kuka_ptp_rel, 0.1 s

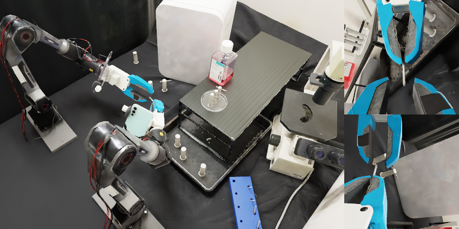R joints 2 84 -14 -60 -59 99, 314 -45 122, 61 74 -27, 53 -14 84, 2. L joints 5 94 -32 86 -64 163, 322 1 129, 33 -88 -34, -53 12 -84, 30. Camera -108 -562 904, 44 44 -79, 71 -71 0

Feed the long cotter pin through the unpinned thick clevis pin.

R: GRIP(0.0)
L: PTP_REL {A1 0.07, A2 0.00, A3 0.02, A4 0.07, A5 -0.04, A6 0.01}
L: GRIP(31.2)
